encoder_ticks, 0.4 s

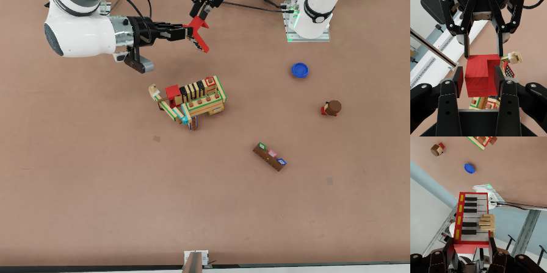R joints 51 -1 -17 -120 69 107 32, 336 -25 396, -42 79 -44, -63 -60 -48, 50. L joints 3 -45 -59 -148 32 182 -38, 298 15 412, 79 -47 -40, -62 -58 -53, 43. Camera 885 16 1050, -32 2 -95, 1 100 2
2626,2038,1857,686,2833,3263,2413,50,2077,1537,1372,363,2411,4124,1618,43

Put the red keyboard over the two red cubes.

2629,2032,1860,700,2789,3263,2401,9,1809,1499,1576,289,2383,3940,1676,43
